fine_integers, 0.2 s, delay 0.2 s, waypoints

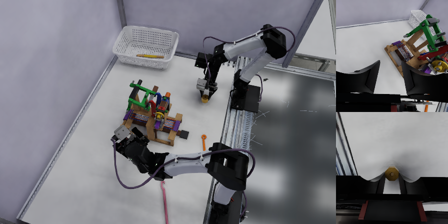R 171 -217 37, 9 62 -78, 98 -18 -3, 35. L 420 187 180, 71 -66 -23, -58 -74 34, 60. Camera 126 621 1074, 16 -55 -82, -96 -28 -1
17139,-21742,3738,-20126,-16539,-6763,3510,41970,18696,17993,20105,-3981,13857,5980

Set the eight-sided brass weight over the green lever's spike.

18768,-21805,8701,-20106,-16501,-7301,0,41932,18677,17967,20150,-4037,13758,5990
